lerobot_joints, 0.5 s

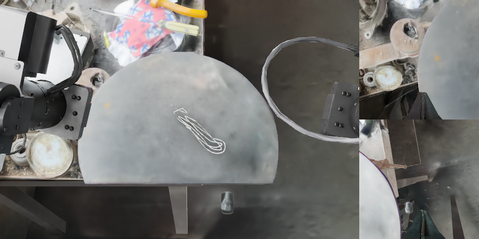R joints -2 71 90 -86 -11 12, 240 -206 283, 39 18 -90, -15 -96 -25, 0. L joints -14 74 92 -83 2 1, 255 161 285, 40 -13 -91, -28 -96 2, 0. Camera -12 -4 897, 37 2 -93, 1 -100 -2
{"right_j1.pos": -1.9, "right_j2.pos": 70.6, "right_j3.pos": 89.6, "right_j4.pos": -85.7, "right_j5.pos": -10.8, "right_j6.pos": 11.8, "right_grip.pos": 0, "left_j1.pos": -14.3, "left_j2.pos": 74.0, "left_j3.pos": 92.2, "left_j4.pos": -83.2, "left_j5.pos": 1.5, "left_j6.pos": 1.3, "left_grip.pos": 0}

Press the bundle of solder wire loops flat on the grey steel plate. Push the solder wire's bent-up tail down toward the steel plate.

{"right_j1.pos": 9.6, "right_j2.pos": 63.6, "right_j3.pos": 81.2, "right_j4.pos": -79.7, "right_j5.pos": -16.1, "right_j6.pos": 37.5, "right_grip.pos": 0, "left_j1.pos": -33.6, "left_j2.pos": 75.0, "left_j3.pos": 91.4, "left_j4.pos": -80.3, "left_j5.pos": -3.4, "left_j6.pos": -8.7, "left_grip.pos": 0}
